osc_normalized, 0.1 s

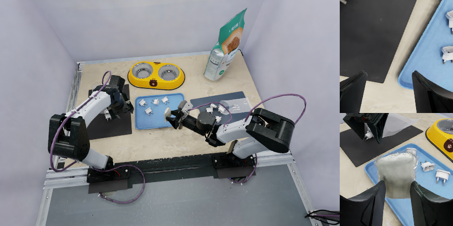R 213 -10 144, 59 80 -1, 80 -59 1, 34. L 282 219 77, 31 4 -95, 39 -92 8, 64. Camera -190 12 889, 49 -3 -87, -10 -99 -2

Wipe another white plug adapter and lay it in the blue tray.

[0.000, 0.000, 0.000, 0.000, 0.000, 0.000, 1.00, 0.034, 0.140, -0.010, 0.058, -0.136, -0.049, -0.48]
